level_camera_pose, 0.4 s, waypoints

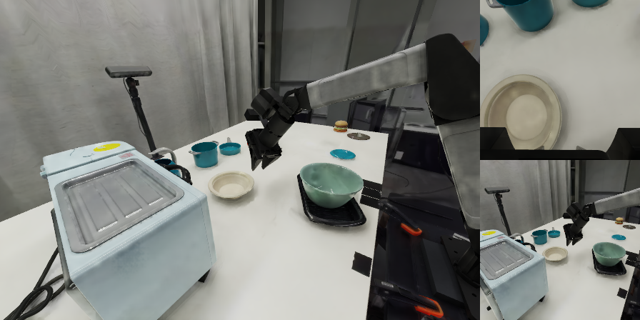R 49 299 524, -41 80 43, 86 18 49, 39. Camera 388, -2 46 89, 100 5 0
R512575381459580543586518549039

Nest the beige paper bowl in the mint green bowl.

R508576385457581540586524545038
